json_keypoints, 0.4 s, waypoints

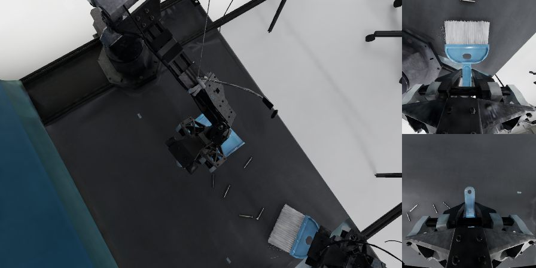R 4 -60 103, 52 6 -85, 14 -99 1, 22. L -177 357 97, 3 -5 -100, -87 -50 0, 24. Camera 11 9 792, -10 -15 -98, -85 53 0
{"right": {"points": [-57.8, -67.8, 205.0, 1.4, -39.2, 102.4, 7.2, -81.0, 102.8]}, "left": {"points": [-180.7, 362.7, 216.4, -196.3, 346.1, 96.5, -158.0, 368.4, 96.6]}}

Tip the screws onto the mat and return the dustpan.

{"right": {"points": [-102.4, -96.5, 205.9, -52.0, -60.4, 102.6, -42.9, -78.2, 102.8]}, "left": {"points": [-180.6, 362.6, 216.7, -186.0, 352.2, 96.8, -168.7, 362.2, 96.8]}}
